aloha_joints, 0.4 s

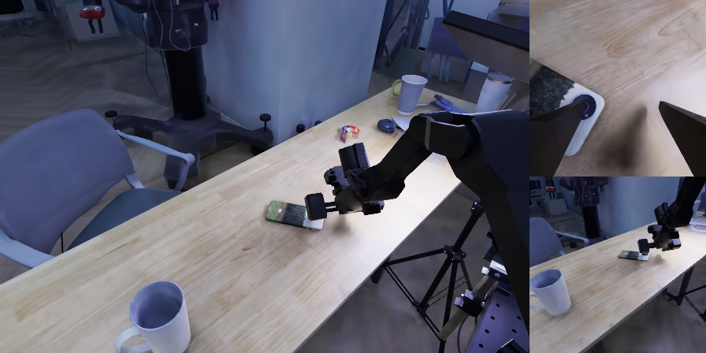R joints -34 144 79 12 0 0, 442 -300 25, 50 -33 -80, -56 -83 0, 86. Camera 165 248 595, 54 -56 -62, -72 -70 0
[-0.597, 2.517, 1.375, 0.212, -0.005, 0.004, 1.00]

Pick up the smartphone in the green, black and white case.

[-0.577, 2.485, 1.279, 0.259, -0.011, -0.001, 1.00]
